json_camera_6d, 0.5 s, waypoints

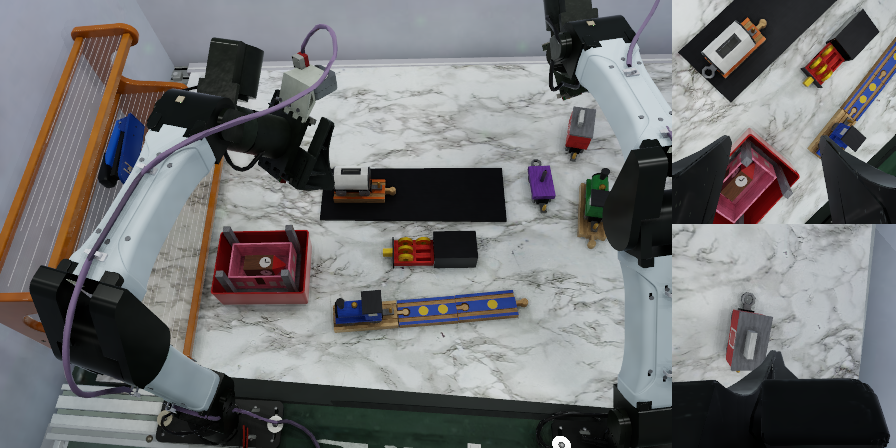R 434 -237 920, 51 -15 85, 81 -24 -53, 0. L -34 -82 803, 67 5 74, 63 48 -61, 70. Camera 865, -12 -50 -86
{"right": {"position": [0.434, -0.237, 0.920], "rotation": [-0.279, -0.960, 0.003, 0.815, -0.238, -0.529], "gripper": 0.000}, "left": {"position": [-0.034, -0.082, 0.803], "rotation": [0.387, -0.874, -0.295, 0.631, 0.484, -0.606], "gripper": 0.070}}

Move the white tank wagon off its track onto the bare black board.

{"right": {"position": [0.437, -0.235, 0.915], "rotation": [-0.273, -0.962, 0.022, 0.814, -0.243, -0.527], "gripper": 0.000}, "left": {"position": [0.002, -0.113, 0.928], "rotation": [0.548, -0.405, -0.732, -0.052, 0.856, -0.514], "gripper": 0.070}}
